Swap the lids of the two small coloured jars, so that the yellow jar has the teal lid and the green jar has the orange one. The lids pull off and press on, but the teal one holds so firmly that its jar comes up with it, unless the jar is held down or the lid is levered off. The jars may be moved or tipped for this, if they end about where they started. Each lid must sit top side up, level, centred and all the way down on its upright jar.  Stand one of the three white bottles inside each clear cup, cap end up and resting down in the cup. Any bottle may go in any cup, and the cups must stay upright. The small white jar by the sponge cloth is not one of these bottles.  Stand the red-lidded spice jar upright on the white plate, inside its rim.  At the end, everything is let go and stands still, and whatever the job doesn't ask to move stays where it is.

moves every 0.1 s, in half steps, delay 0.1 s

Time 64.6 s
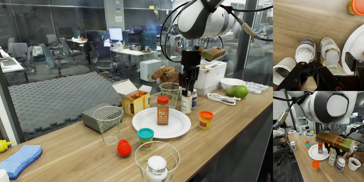C521 R553571419499600500435499424050e602447327

hold
hold
R500502500501502498460
R500500500501502498460
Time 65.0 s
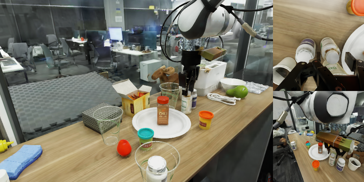C521 R553571419500600500434499425048e603447327

R500500500500502500460
R498500499500500500463
R498500499500500500472
R498500499500500500473
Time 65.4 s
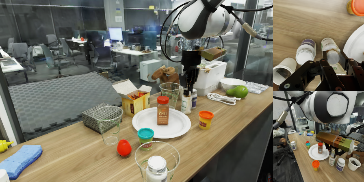C521 R553571419500600500434500425027e603447327

R498500499500500500473
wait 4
R497474501
R496450503
R499408502
R502374501
R505350498
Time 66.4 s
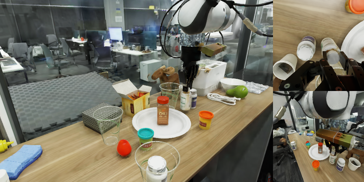C521 R552565419499600501434500425027e604445325

R505342498
R482374513497506496490
R462412526497512496490
R453450532496514496490
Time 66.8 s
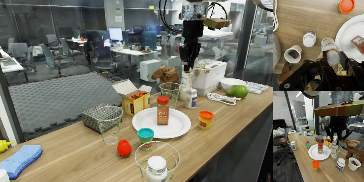C521 R551543419498600502433500426027e608440319

R448484537496514496490
R451504540496512496490
R457514541496510496490
R462514539494508495490
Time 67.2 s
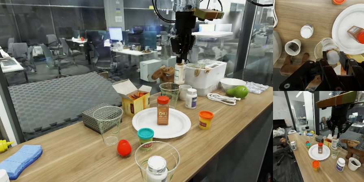C521 R545538422498600502428500430027e606441320

R468510533494508495490
R471506530496506496490
R476506526496506496490
R478506522496506496490
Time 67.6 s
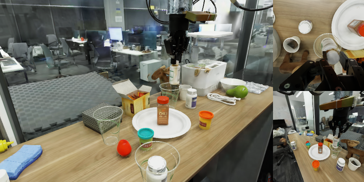C521 R540539425499600502425501433027e602445324

R480506521496506496490
R480506521496504496490
R487506518496502496490
R490506515
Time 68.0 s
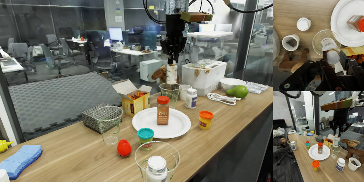C521 R538540427499600502424501435027e600447326

R495504511
R497504510
R498504508
R498504508
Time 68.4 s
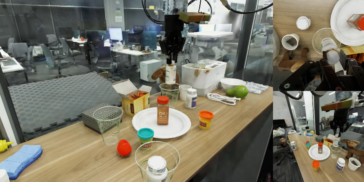C521 R537540428499600502423501436027e600448326

R498504508
R498504508
R498504508
R498504508
R497504510
R497502510
R496500507
